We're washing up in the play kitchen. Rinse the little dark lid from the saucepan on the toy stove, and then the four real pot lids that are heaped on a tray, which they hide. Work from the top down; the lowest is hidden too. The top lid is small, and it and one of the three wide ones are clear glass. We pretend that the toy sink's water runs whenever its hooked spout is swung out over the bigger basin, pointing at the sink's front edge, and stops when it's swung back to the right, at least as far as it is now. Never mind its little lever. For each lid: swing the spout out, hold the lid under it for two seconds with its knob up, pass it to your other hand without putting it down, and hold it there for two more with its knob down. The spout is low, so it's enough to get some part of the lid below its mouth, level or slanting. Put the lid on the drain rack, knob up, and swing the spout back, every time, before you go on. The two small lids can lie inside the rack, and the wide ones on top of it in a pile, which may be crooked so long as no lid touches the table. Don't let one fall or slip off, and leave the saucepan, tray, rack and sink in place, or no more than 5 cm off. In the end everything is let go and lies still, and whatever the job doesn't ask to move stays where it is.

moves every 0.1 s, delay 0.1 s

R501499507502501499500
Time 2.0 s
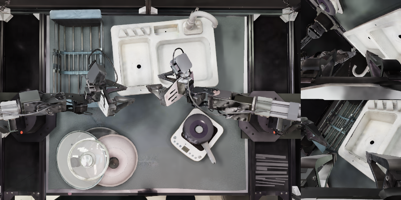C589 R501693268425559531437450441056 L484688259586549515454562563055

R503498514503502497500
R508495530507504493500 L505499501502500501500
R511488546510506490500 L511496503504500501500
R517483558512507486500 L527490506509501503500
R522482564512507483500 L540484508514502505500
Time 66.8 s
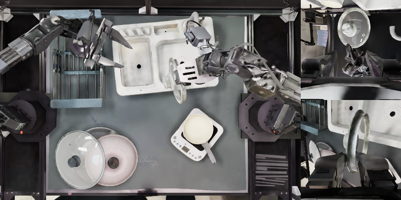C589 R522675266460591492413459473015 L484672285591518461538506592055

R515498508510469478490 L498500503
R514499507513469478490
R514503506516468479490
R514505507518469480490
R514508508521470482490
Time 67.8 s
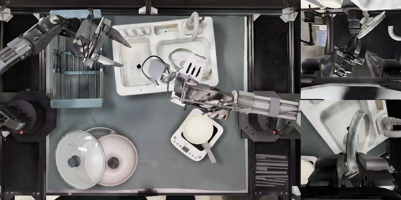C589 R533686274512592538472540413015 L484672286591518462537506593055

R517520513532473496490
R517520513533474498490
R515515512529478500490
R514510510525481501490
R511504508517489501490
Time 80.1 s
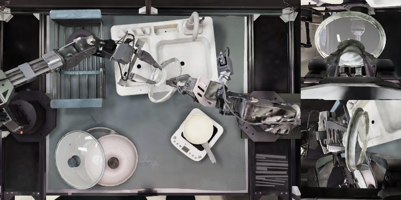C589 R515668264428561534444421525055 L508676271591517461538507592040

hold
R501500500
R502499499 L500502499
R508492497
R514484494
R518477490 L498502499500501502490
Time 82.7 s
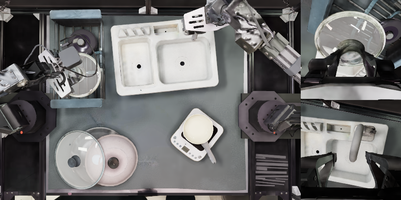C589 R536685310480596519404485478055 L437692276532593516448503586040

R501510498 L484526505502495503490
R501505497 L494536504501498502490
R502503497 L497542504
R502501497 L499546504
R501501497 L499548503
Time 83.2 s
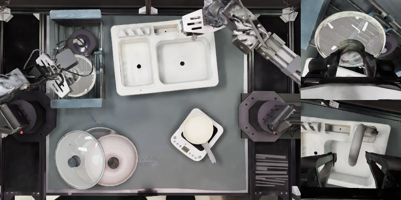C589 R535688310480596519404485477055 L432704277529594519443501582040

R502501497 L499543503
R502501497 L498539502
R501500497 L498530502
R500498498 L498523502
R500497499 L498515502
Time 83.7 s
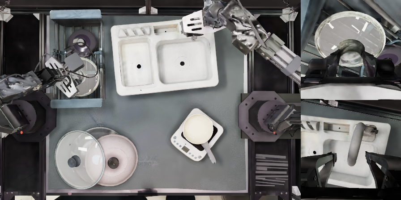C589 R536689310481596518404485477055 L432719278529594520442501582040

R500497499 L498510502
R500497500 L498507501
L497506501
L497505501
L497505501
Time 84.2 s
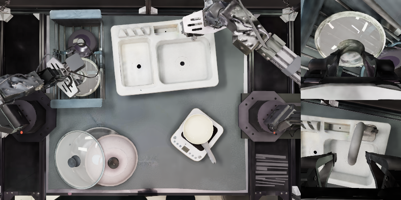C589 R536688310480596518404485477055 L432721278529594520442500582040

L498504501
L499502501
hold
hold
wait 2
R500500500500500500477 L500500499500500500516
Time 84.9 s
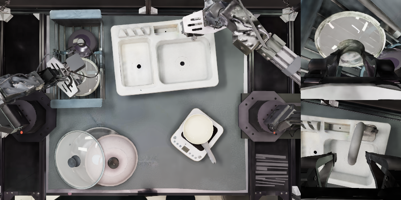C589 R536688310480596518404485477055 L432722278528594520443500582040

R500500500500500500477 L500500500500500500516
R501500500500500500487 L500500500500500500514
hold
hold
hold
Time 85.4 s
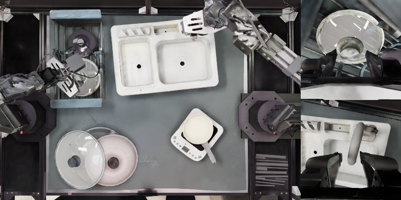C589 R536688310480596518404485477033 L432722278528594520443500582055

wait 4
L500500499
L500492499
R501499500500499500500 L499484499
R504499501501494499500 L500468499
R506500501502490498500 L501456499
R510500503503486496500 L501454489502504497500
R513500503504482496500 L501458479502508496500
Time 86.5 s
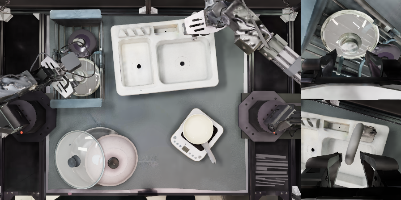C589 R537688310480596518406487468033 L430713277527594519443500582055

R515500505505480495500 L500470461503514495500
R515500507505479495500 L499480449504519494500
R516501510505479494500 L497491438504523494500
R516501512505479494500 L495499433504524494500
R515501513505479494500 L494501432504525494500
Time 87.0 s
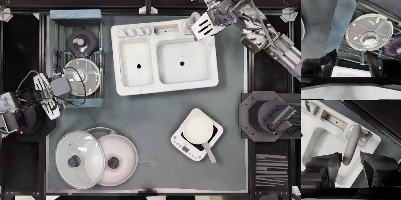C589 R543688312481596519422497438033 L429703257539591516464499593055

R514501513504479494500 L493502432504526495500
R512500514504480495500 L494502433505526495500
R511501515504480495500 L494501434506526495500
R508501517504479495500 L494503436506524494500
R505500517504479494500 L494506438506521495500
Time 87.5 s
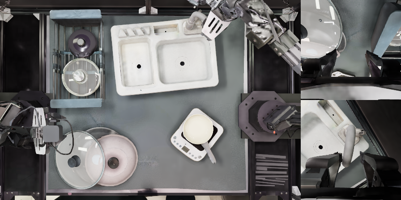C589 R548688317482596520448508415033 L427703227551586503499497600055

R502500518504480495500 L495510441505514497500
R501500518504481495500 L496512443504509498500
R500500515503486497500 L497510448502505498500
R500501512502490497500 L498510451501503498500
R499500508501495499500 L499506463
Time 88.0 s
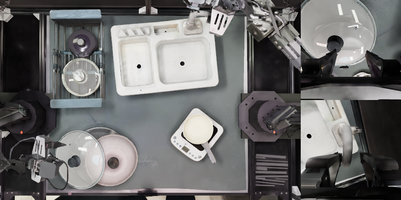C589 R550688322483596521476516404033 L424708203553585499514492599055

R498501506 L500504474
R498500505 L501500485
R498500506 L501499491
R498500505 L501497494
R498501504 L501496495
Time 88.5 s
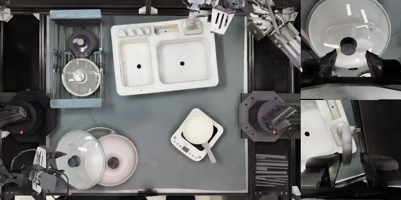C589 R550688323483596521479517404033 L424710196553585499515491598055

R498500503 L500497496
R498500502 L500497496
L500498497
L501498498
hold
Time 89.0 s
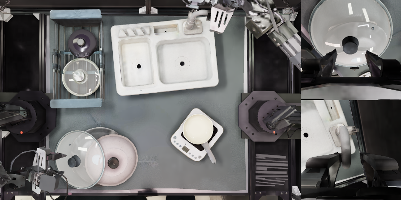C589 R550688324483596521479517404033 L424710195554584498516492598055

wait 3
R500500498499502500500 L501503501
R500500496499505501500 L503505500
R499501493498511502500 L506512500
R498501489497515503500 L509519502
R497500485496518504500 L510523505
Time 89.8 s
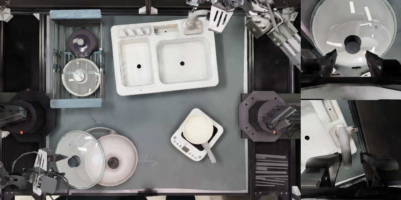C589 R550688324483596521470515406033 L425711193554584497517492598055

R496501481496520505500 L510524506
R494501479496521505500 L508520506
R493500478496521505500 L506516506
R491500479495520505500 L503512506
R489501479495520505500 L501508507
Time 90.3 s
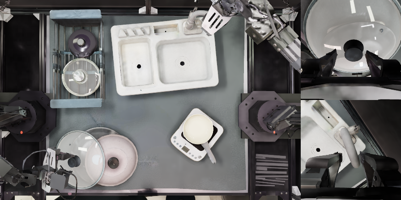C589 R548688319483596521438506421033 L429718193555584497516493598055

R487502480495520505500 L500505507
R486501480495520505500 L500504507
R484502481495520505500 L499504507
R484502483495520505500 L499504507
R483502485495520505500 L500503505
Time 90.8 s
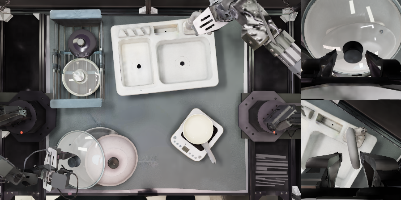C589 R543688314482596520415495448033 L429719194554584498516492598055

R482502488495520505500 L500502503
R482502490495519505500 L499501502
R481502492495518504500
R484501493496514503500
R487502494497511502500
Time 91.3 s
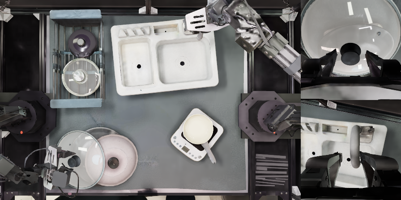C589 R537688312481596519403485479033 L429720195554584499516492598055

R492501495498505501500
R494501495
R495501495
R496501495
R496500495500500500523
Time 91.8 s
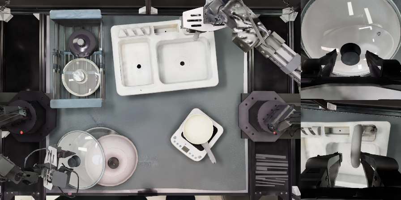C589 R535688311480596518402482487033 L429720195554584499515492598055

R496501495500499500523
R498502496500499499513
hold
hold
hold
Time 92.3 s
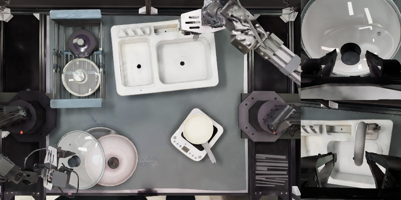C589 R534688310480596518403482486054 L429720195554584498515492598055

hold
R501500500
hold
R501494499 L501500500500500500460
R501487499 L500500500500500500460
R501473499 L500501500500501500460
R502461498 L500501500500501500470
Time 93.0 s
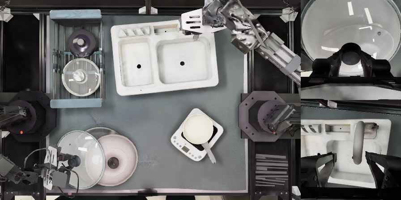C589 R535686310481597517402484487054 L429720195554584498515492598032

R503461497 L500501500501500500470
R503463497 L501501500501500500470
R502473498
R501482499
R500488499
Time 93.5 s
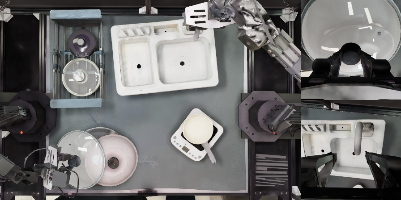C589 R536675309482597517402484487054 L429720195554584498516492598032

R500491499
R500491499
R500492500
R500493500
R500494500
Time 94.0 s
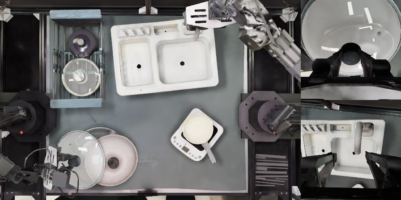C589 R536674309482597517402484487054 L429720195554584498516492598032

R500496500
hold
hold
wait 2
R500496495500502502500 L500498500
R500492490499503503500 L499495500
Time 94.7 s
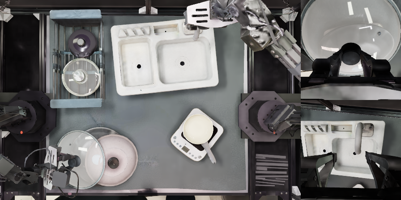C589 R536672309480596518402483487054 L429720195554584498516492598032

R499483476498506506500 L498489500
R498478464497509507500 L498482499
R498471453496511509500 L503473500498500501490
R498468447495512510500 L508466500497501502490
R499467444495512511500 L518461509496499505490
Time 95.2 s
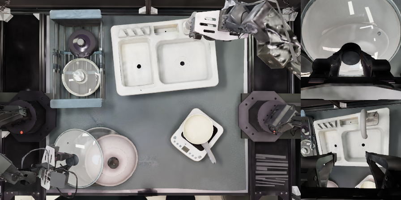C589 R535660296471594520405470501054 L428716197552585501517489598032

R499468445495512511500 L526459515495498508490
R498470445495513511500 L533458521495497510490
R498470447495513510500 L536457523495497510490
R497472450496512509500 L539461526494495508490
R497473454497511508500 L542466528494494506490
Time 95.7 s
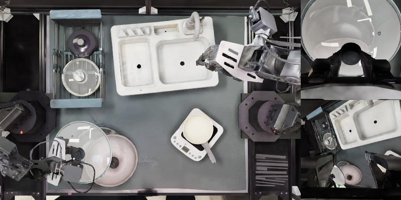C589 R535642271456587521416452524054 L439702206538592500519492598032

R496479465498508506500 L547476534495492503490
R496486476499506503500 L550483538496491500490
R496497490499504500500 L553489542497489498490
R496503497 L555490543497489496490
R496507502 L556491544497489496490
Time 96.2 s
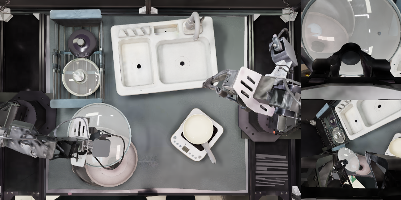C589 R535632258449583523425444535054 L458697224531595501507496600032

R496508502 L556490545498489495490
R495508502 L556490546498489495490
R495508502 L556490546499489495490
R495508502 L557489547499489495490
R496505502 L557488547499490495490
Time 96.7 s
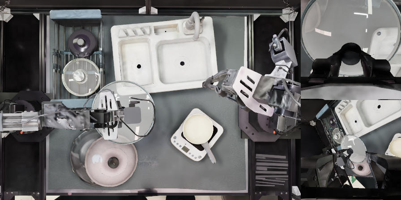C589 R535632258450583523424445535054 L479699244530595506490497599032

R498504500 L557487547499490494490
L557486547499490494490
L557485548500490494490
L556484549500490494490
L552483547500490494490
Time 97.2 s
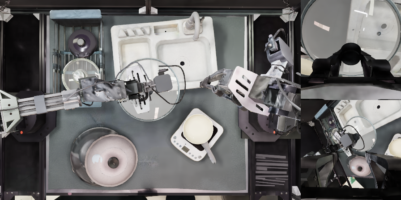C589 R534633259451584523424446535054 L501701265530595509475498597032

L549482545500491494490
L543481543501494494490
L539480539501496494490
L531479533501498494490
L526478528501500494490
